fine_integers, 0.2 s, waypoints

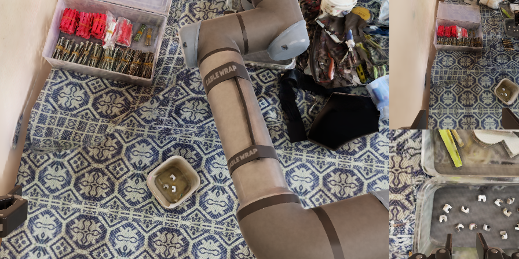R 828 -45 47, 0 0 -100, 8 -100 0, 31. L 373 304 449, 48 0 -88, 0 -100 1, 87. Camera 336 11 1161, 22 3 -98, 15 -99 0
82807,-4521,4675,-31372,-1328,47,3135,37304,30416,44868,30379,99,7758,8724

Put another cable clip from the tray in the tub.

83446,-4940,4151,-31379,-1331,68,3089,37305,30416,44871,30379,99,7759,8725
